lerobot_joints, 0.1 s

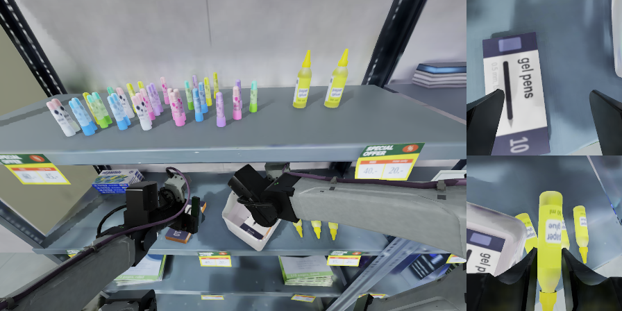R joints 49 81 53 -38 67 40, 284 -129 156, 80 -49 -35, -35 -85 39, 23. L joints 4 53 17 5 24 10, 277 185 81, 81 -35 -47, -37 -93 6, 86. Camera -84 10 557, 82 7 -57, 6 -100 -3
{"right_j1.pos": 49.1, "right_j2.pos": 81.2, "right_j3.pos": 52.7, "right_j4.pos": -38.0, "right_j5.pos": 67.3, "right_j6.pos": 40.0, "right_grip.pos": 27, "left_j1.pos": 4.3, "left_j2.pos": 52.6, "left_j3.pos": 16.6, "left_j4.pos": 4.7, "left_j5.pos": 24.2, "left_j6.pos": 9.7, "left_grip.pos": 99}

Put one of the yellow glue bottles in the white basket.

{"right_j1.pos": 52.5, "right_j2.pos": 86.7, "right_j3.pos": 57.6, "right_j4.pos": -42.7, "right_j5.pos": 69.9, "right_j6.pos": 49.1, "right_grip.pos": 14, "left_j1.pos": 10.2, "left_j2.pos": 55.4, "left_j3.pos": 15.2, "left_j4.pos": 9.6, "left_j5.pos": 27.5, "left_j6.pos": 14.9, "left_grip.pos": 100}
